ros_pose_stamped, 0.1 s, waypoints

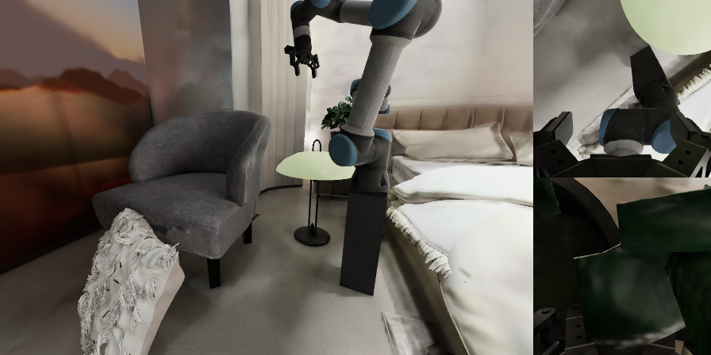R 198 -1044 576, 28 -28 -92, -89 -42 -15, 42. L 302 222 869, -21 14 -97, -54 -84 0, 85. Camera -26 1219 664, 45 -86 -24, -88 -47 0
right_pose: {position: {x: 0.1985, y: -1.0443, z: 0.5763}, orientation: {x: 0.820, y: -0.535, z: 0.198, w: 0.039}}
right_gripper: {position: 0.0422}
left_pose: {position: {x: 0.3018, y: 0.2224, z: 0.8687}, orientation: {x: -0.952, y: 0.279, z: 0.123, w: 0.038}}
left_gripper: {position: 0.0848}

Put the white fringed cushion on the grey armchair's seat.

right_pose: {position: {x: 0.1973, y: -1.0448, z: 0.5935}, orientation: {x: 0.821, y: -0.534, z: 0.199, w: 0.039}}
left_pose: {position: {x: 0.3014, y: 0.2227, z: 0.8682}, orientation: {x: -0.951, y: 0.281, z: 0.123, w: 0.037}}
left_gripper: {position: 0.0847}
